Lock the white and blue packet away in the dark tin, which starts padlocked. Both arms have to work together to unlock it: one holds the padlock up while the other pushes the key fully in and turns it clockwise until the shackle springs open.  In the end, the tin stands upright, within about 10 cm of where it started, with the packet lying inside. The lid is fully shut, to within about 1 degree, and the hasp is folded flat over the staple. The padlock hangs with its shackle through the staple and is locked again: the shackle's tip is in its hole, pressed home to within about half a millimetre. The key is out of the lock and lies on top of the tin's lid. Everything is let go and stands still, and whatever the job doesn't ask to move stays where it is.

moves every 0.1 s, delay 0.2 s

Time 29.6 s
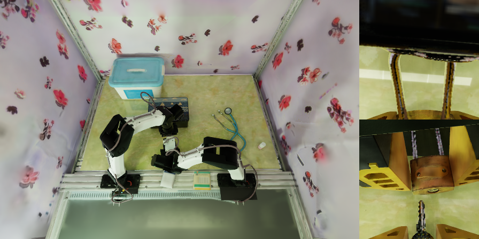C560 R485729347486543589599501514015 L482725356505600505599494516030

R508502505503502496500 L497504509502502504490
R507502504503501496500 L497504509502502504490
R507502504503501496500 L496504508502502504490
R508502504503502496500 L496504507502501503490
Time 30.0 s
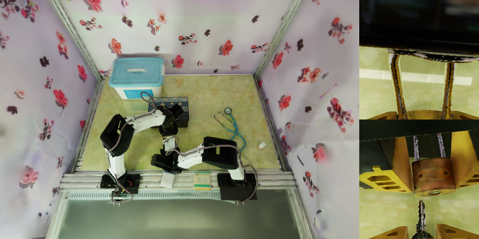C560 R484729347486543589599502514015 L482725357505600504599495515030

R508502504503502496500 L496503507502501503490
R508502504503502495500 L496503507502501503490
R508502504503502495500 L496503507502501503490
R508502504503502495500 L496503506502501503490
R508502504503502496500 L496503506502501503490
R508502504503502496500 L496503506502501503490
R508502504503502496500 L496503506502501503490
R508502504503502496500 L496503506502501503490
R508502504503502496500 L497503506502501503490
R508501504503502496500 L497503506502501503490
R507500503502501497500 L497503506502500503490
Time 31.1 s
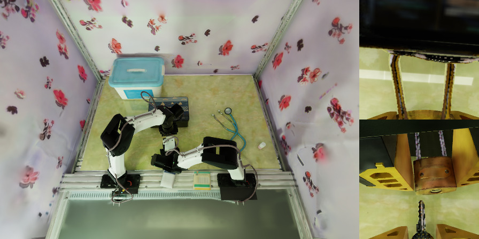C560 R484729347486542590599501514015 L482726357504600504599495514030

R505500502502501497500 L497501505503500503490
R505500501 L497501505503500503490
R504500500 L497501505503500503490
R504501500 L497501505503500503490
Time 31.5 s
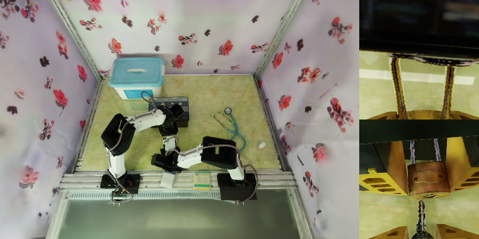C560 R485729348488541590599500514015 L482726357504600504599495514030

R504501500 L497501505503500503490
R504501500 L497501505503500503490
R504501500 L498501505502500502490
R504501500 L499500504
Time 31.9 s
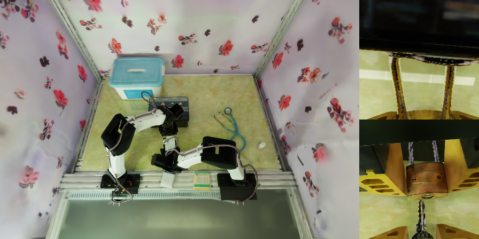C560 R485729348488541591599499513015 L482726357504600504599496514030

R504501500 L499500503
R503501500 L499500502
R503502500
R503502500
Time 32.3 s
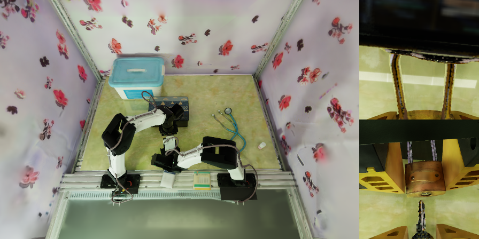C560 R485729348488541591599499513015 L482726358502600505599497514030

R503502500
R503501500
R503501500
R503501500
R503501500
R503501500
R503501499
R503501499
R503502499
R502502499
R502502499
R502502499
R502502499
R502502499
R502502499
R502502499
R502502499
R502502499
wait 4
R501500501499499499500
R501500503
R500500503
R498499504
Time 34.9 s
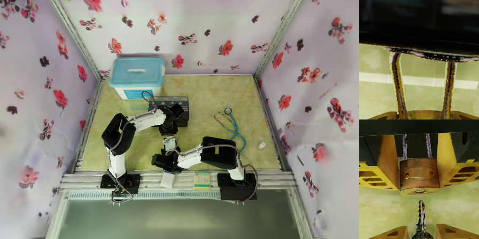C560 R486729348489540591599498513015 L481726359502600506599497514030

R497498504
R496498504
R495498503499498503500
R495498502499498503500
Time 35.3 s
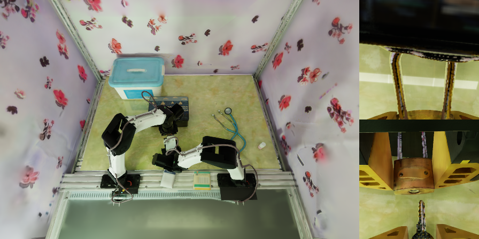C560 R487729349490541591599495513015 L481726359502600506599497514030

R494498501499498504500
R493497501499499505500
R492496501499499505500
R492496501499499505500
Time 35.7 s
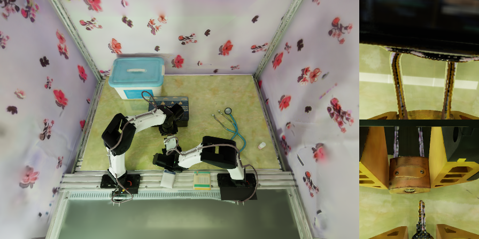C560 R488730349490540591599493514015 L481726359502600506599497514030

R493496501499499505500
R493496501499499505500
R493496501499499505500
R493496501498499505500
R493496501499499505500
R493497501499499504500
R493497501498499504500
R494497501498499504500
R494497501498499504500
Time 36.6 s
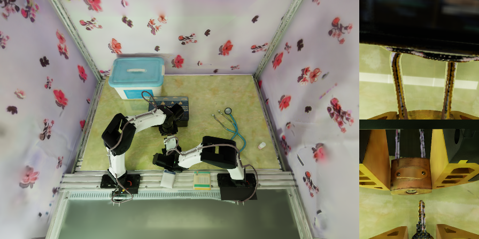C560 R488730349490540591599494514015 L481726359502600506599497514030

R493497501498499504500
R493497501498499504500
R493497501498499504500
R493497501498499504500
R493497501498499504500
R493497501499499504500
R494496500499499504500
R494495500500499503500
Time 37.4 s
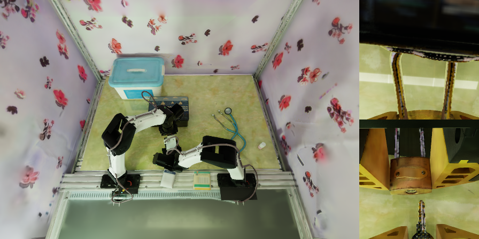C560 R488730350490541591599494514015 L481726359502600506599497514030

R496495500
R496495500
R496496500
R497496500
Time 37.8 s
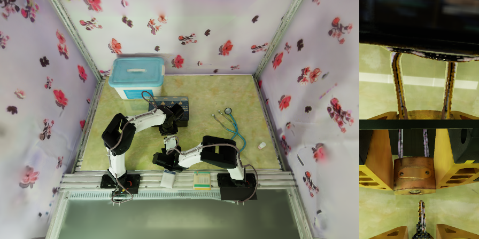C560 R487730350489541590599495514015 L481726359502600506599497514030

R496495500
R496495500
R496495500
R496495500
R496495500
R496495500
R496495500
R496495500
R496495500
R496495500
R497495500
R497495500
R497495500
R497495500
R497495500
R497495500
R497495500
R497495500
R498496500
R499497500
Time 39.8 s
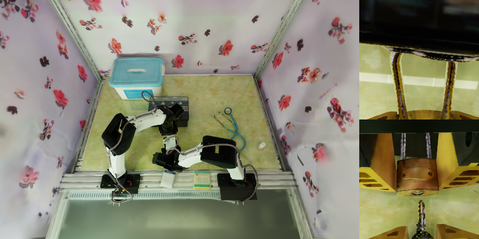C560 R486730350489541590599496514015 L481726359502600506599497514030

R499498499
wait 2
R500498502
R499497505500501501500
R499497506
R499496508501501502500
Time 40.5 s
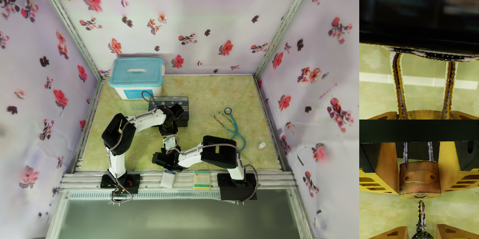C560 R486729350488541590599496515015 L481726359502600506599497514030

R501498506
R501499505
R501500505
R501500505
